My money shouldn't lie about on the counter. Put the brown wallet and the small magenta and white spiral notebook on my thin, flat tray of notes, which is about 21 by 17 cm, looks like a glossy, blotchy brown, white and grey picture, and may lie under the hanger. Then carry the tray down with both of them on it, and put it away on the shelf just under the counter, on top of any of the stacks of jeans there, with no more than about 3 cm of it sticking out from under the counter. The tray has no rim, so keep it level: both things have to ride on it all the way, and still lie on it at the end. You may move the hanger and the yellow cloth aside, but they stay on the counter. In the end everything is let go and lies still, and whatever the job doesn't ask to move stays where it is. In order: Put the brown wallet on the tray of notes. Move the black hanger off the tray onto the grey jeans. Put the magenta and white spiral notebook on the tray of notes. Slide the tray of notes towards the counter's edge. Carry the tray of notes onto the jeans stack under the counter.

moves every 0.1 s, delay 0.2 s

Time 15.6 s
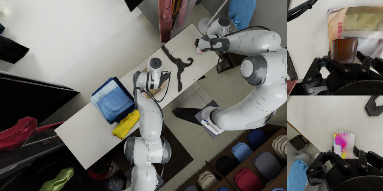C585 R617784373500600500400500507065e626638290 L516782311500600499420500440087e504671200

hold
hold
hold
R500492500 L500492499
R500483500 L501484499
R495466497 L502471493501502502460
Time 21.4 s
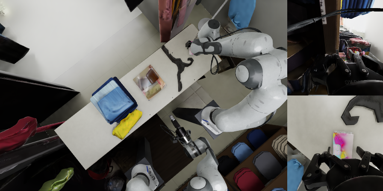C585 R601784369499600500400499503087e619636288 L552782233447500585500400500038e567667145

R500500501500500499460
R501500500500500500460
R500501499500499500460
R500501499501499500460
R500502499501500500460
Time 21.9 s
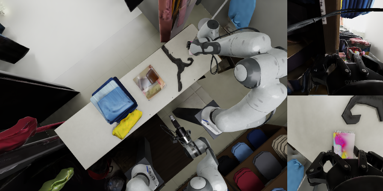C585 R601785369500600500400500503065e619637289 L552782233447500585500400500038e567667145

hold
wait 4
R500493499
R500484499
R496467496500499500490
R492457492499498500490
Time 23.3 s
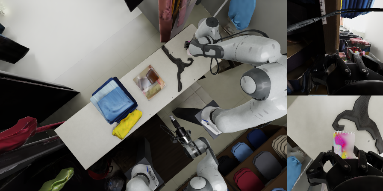C585 R587769359500600500400500494065e617628276 L552782233447500585500400500038e567667145

R449498463500492500490
R450498463501492499490
R449498462501491499490
R449498462501491500490
R450498464500491500490
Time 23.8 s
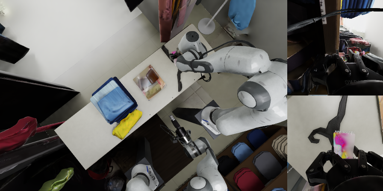C585 R559769339500600500403500477065e610625269 L552782233447500585500400500038e567667145

R450498464500492500490
R449498463500492500490
R448499464501491500490
R449500464501491499490
R449500465500491499490
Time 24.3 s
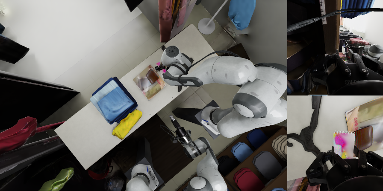C585 R532768319499600500408499461065e602626265 L552782233447500585500400500038e567667145

R448499465500491499490
R450498467500492500490
R452499467500492500490
R464508476500493500490
R475516485501494499490
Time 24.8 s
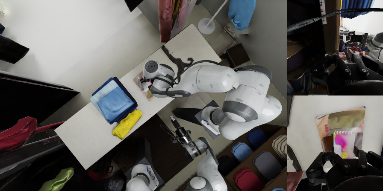C585 R505768299499600500415499447065e591631264 L552782233447500585500400500038e567667145

R490522496501495499490
R496520500501497500490
R500510503
R500502502
R500497501
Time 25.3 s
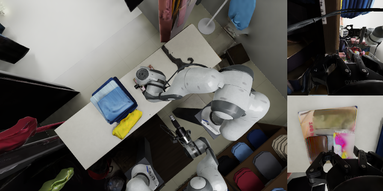C585 R499777295500600500419500441065e585636265 L552782233447500585500400500038e567667145

R500498501
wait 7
R501504500
R501509499
R500513499
R498514499500499501490
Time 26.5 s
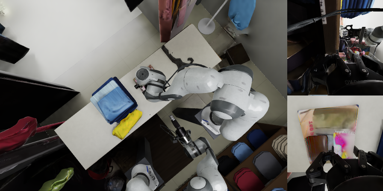C585 R500778295501600500420501440065e584637266 L552782233447500585500400500038e567667145

R498508500
R499503501
R499500501500500500514
R500501500500500500510
R500501500499500500510
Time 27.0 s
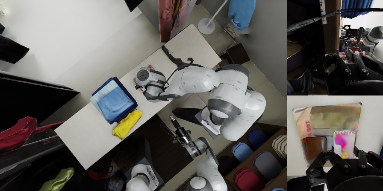C585 R499781295500600500420500440065e582639267 L552782233447500585500400500038e567667145

hold
hold
hold
hold
hold
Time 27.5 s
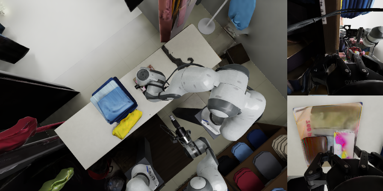C585 R499781295500600500420500440075e583638267 L552782233447500585500400500038e567667145

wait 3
R500491500
R500483500
R499473505501500500512
R499471509500499500512
R494483527500497500509
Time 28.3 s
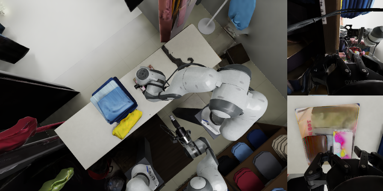C585 R499776296500600500420500440078e584638267 L552782233447500585500400500038e567667145

R489495542500496499500
R484504552500496499500
R482505552500496500500
R487510539500497500500
R492519527500498499500
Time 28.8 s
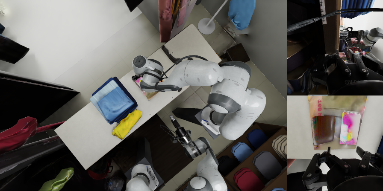C585 R493772316500600500424500435087e583642272 L552782233447500585500400500038e567667145

R495524510
R497521505
R500510501
R500503501
R500498501
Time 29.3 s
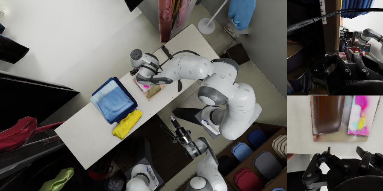C585 R491781323500600499425500434087e579650277 L552782233447500585500400500038e567667145

hold
hold
hold
hold
hold
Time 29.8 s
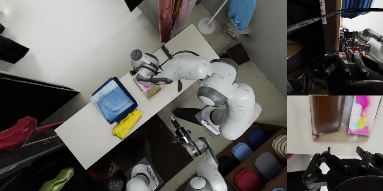C585 R491781323501600500425500434087e579651277 L552782233447500585500400500038e567667145

hold
R500503500
R501506499
R501507499
R500507500
R499507501
R499508501
R498509501
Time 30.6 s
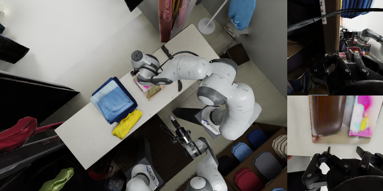C585 R492783322501600500425500434087e578651277 L552782233447500585500400500038e567667145

R498507501
R498505501
R499505501
R499505501
R499506500
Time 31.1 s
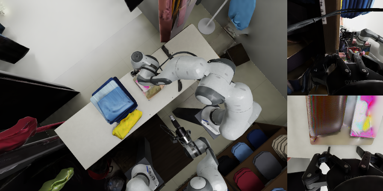C585 R491786323501600500425500434087e577653278 L552782233447500585500400500038e567667145

R499505500
R499507500
R500500500
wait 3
R504499496
R509498492500501500500
R514498488500503501500
R515499487500504501500
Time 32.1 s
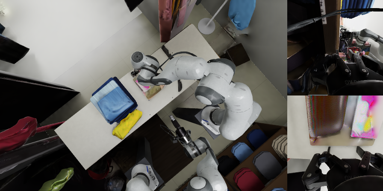C585 R493787321501600500425501434087e578652278 L552782233447500585500400500038e567667145

R516501485499504500500
R516501485499504499500
R516501486499504500500
R516501485500504500500
R517501485500505500500
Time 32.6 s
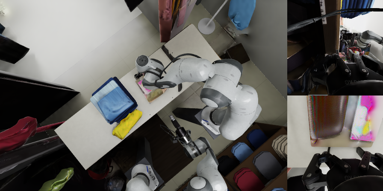C585 R500786315500600500420500440087e581646275 L552782233447500585500400500038e567667145

R516501484500504500500
R515501484499504500500
R515501484499504500500
R515500485500505500500
R515500484500505500500
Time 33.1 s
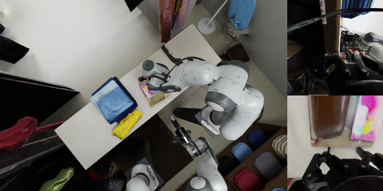C585 R508786309500600500416500446087e584640271 L552782233447500585500400500038e567667145

R514501483500504500500
R514501484499504499500
R514501483499504499500
R513500483500504500500
R512500484500504501500
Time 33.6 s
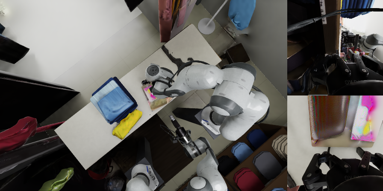C585 R515786301501600500412500453087e586636267 L552782233447500585500400500038e567667145

R513501483500504500500
R513501483499504500500
R513501481500505500500
R512500483500504500500
R510500484500503499500
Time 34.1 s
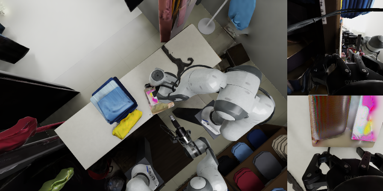C585 R521786293500600500408500460087e588633263 L552782233447500585500400500038e567667145

R505500492
R502501496
hold
hold
hold
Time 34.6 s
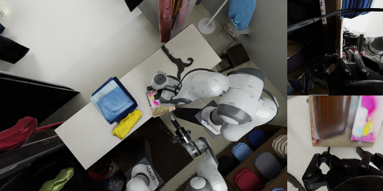C585 R524786290500600500407501463087e590630260 L552782233447500585500400500038e567667146

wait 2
R500492501 L495500507
R498482503 L491500515
R498460508497500499500 L485500524
R499445512494500498500 L483501528
R501439516489500496500 L485501524
R501442515486500495500 L488501520
R500459512488500496500 L496501510500501501461
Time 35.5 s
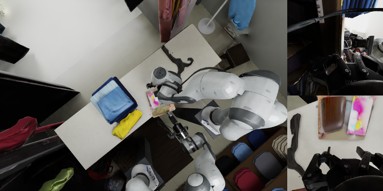C585 R524766294504600493407501463087e598625257 L545781244447500585500400500038e566667150

R500472510493499498500 L500501504500500501461
R501490502 L502501500500500501463
R500496500 L501500500501500500473
R500498501 L500500500501500500481
R500499502 L500500500501500500490
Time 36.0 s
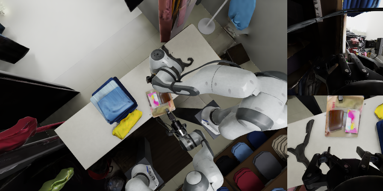C585 R524754297508598480407500463087e602622256 L544781246447500585500400500010e565668152

R500498502 L500500501500500500490
R500499501 L500499501500500500490
R500499501
hold
hold
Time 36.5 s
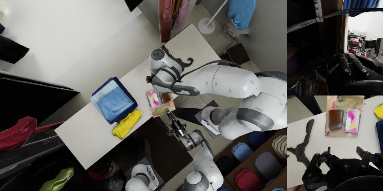C585 R524754297508598481407500463087e602622256 L544782246447500585500400500010e565668152

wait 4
L501491498501500501490
L502483497502500502490
L507481484503499502490
L510486472502497501490
L515494457501496501490
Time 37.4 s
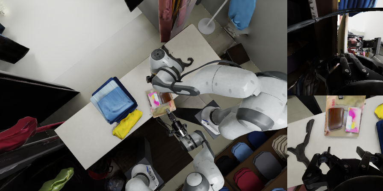C585 R524754297508598481407500463087e603622256 L545776245447498585502400498010e565666149

L518497451501496501490
L518499449501496500490
L518498450501495500490
L518498450500495500490
L518498451500495501490
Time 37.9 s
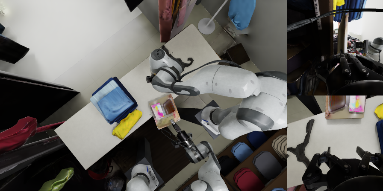C585 R524754297508598481407500463087e603622256 L554775220442497581502400497010e567664140

L516501450501495501490
L514505449501494501490
L504519454501494500490
L494529460501493500490
L481540472501493501490
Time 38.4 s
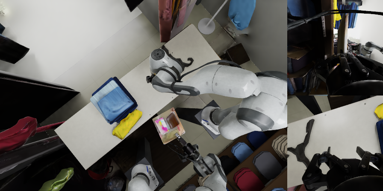C585 R524754297508598481407500463087e603622256 L561778195435497576502400498010e570668133

L478543480501494501490
L476545484500495500490
L476545484500494499490
L476544484500494500490
L476544484501494500490
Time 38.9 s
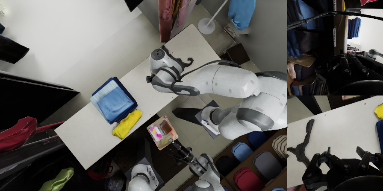C585 R524754298508598481407500463087e603622256 L550800183428497569503400498010e574686131

L476544483501495500490
L477543483500495500490
L484532487500496500490
L488522491501496500490
L496508496
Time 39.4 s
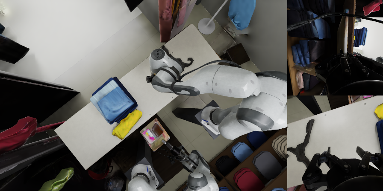C585 R524754298508598481407500463087e603622256 L538821176422497563503400498010e575703132

L499502498
hold
hold
L499499498
hold
hold
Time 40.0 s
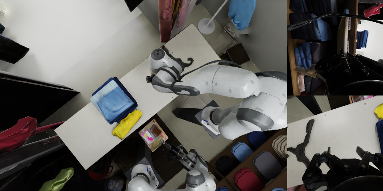C585 R524754298508598481407500463087e603622256 L537823175421496561503400497010e574708132

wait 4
L493500505
L486501509
L471502518
L463503523
L456502527
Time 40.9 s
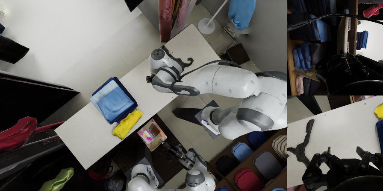C585 R524754298508598481407500463087e603622256 L531823178421495561504400497010e574707135

L457502527
L458502527
L458502526
L457503526
L456504526
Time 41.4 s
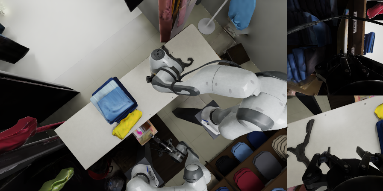C585 R524754298508598481407500463087e603622256 L509824191421495561503400497010e572708143

L457504527
L457503527
L457503527
L457504527
L461505526500501499490e488512523
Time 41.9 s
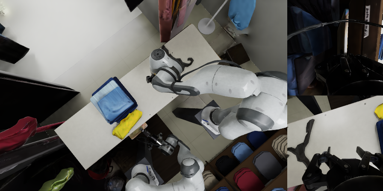C585 R524754298508598481407500463087e603622256 L486825204421495561503400497010e568712151

L465505525501501499490e486512524
L468505523502500498490
L470505523503500498490
L472506523503501498490
L473506522503501498490e483511522
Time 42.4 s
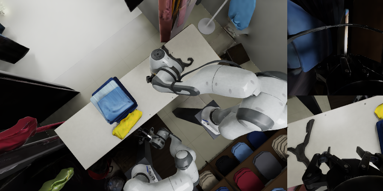C585 R524754298508598481407500463087e603622256 L468827217420495560501400494010e562718162

L475509521503500498490e479509528
L476510518502499498490
L486513512
L496514505
L502514500e488508509
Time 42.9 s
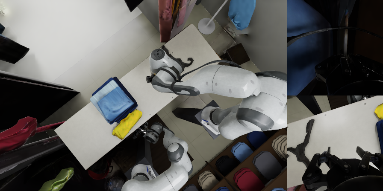C585 R524754298508598481407500463087e603622256 L455831226420495559498401489010e554724171

L500512501e484504516
L497507502
L497503502
L502499500
L504500499
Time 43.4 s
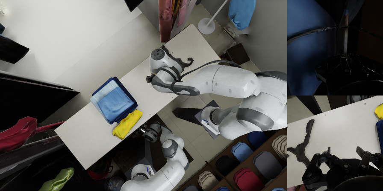C585 R524754298508598481407500463087e603622256 L455835226420495560498401489010e549727175

hold
L498500500
hold
hold
hold
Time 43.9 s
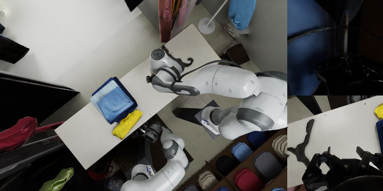C585 R524754298508598481407500463087e603622256 L456835226420495560498401489010e550727174

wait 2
L500500500500500499540
L500501500500500498540
L500501500498500496540
L501502499496500494540e493482517
L501501499496500494532e490479521
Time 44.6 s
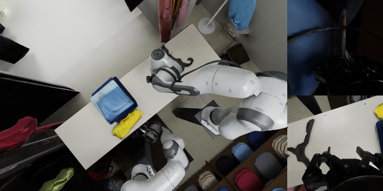C585 R524754298508598481407500463087e603622256 L456836226421497561497401490027e549725175

L500501499496499495523
L503505497498500497515
L511507492499501499506
L516509489e498501501
L514509489e494501505
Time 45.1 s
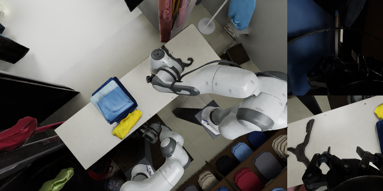C585 R524754298508598481407500463087e603622256 L458837224421505561490401495059e547720180

L511508491
L511506491
L519498487499500500528
L524491482499500501528
L531479478499500502526e512477497
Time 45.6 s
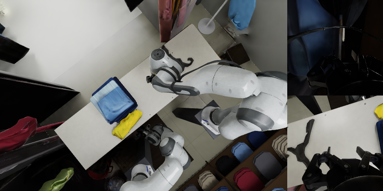C585 R524754298508598481407500463087e603622256 L464839219421504561491401495061e548718180

L535473474499500503517e513471497
L538469470498499503509
L538469470498499503500
L535471473498500503500
L533473475498500503500
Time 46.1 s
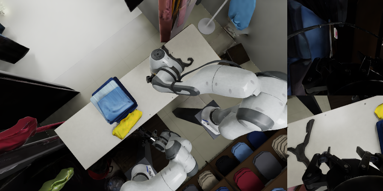C585 R524754298508598481407500463087e603622256 L482826206420502561497400498087e555708176

L522482482499500502500
L515488489
L505496496
L501499498
hold
